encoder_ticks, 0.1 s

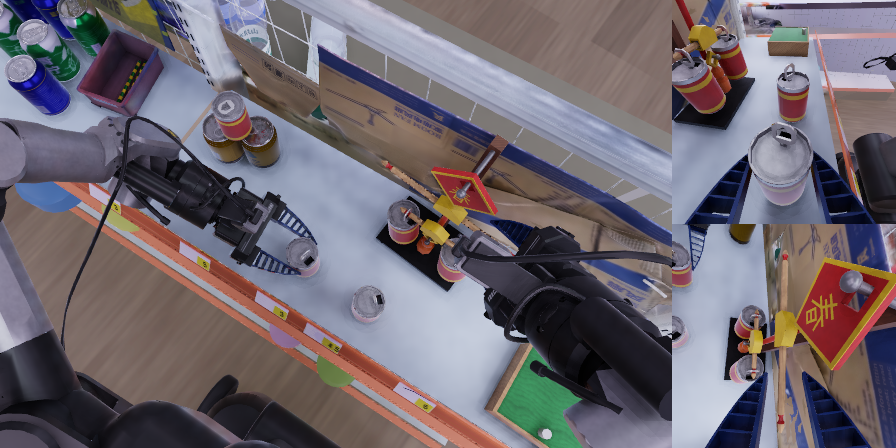R joints -86 -79 47 -117 -94 64 -118, 438 -80 250, 47 50 -73, 86 -7 50, 35. L joints 77 139 38 -101 30 -55 58, 326 148 68, 7 -93 -37, -100 -7 0, 52. Camera 201 4 843, 25 15 -96, 52 -85 0
1066,1151,2585,711,976,2775,707,35,2925,3624,2482,897,2393,1418,2711,52

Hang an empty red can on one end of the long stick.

1066,1151,2585,711,976,2775,707,35,2905,3631,2478,909,2395,1419,2687,41
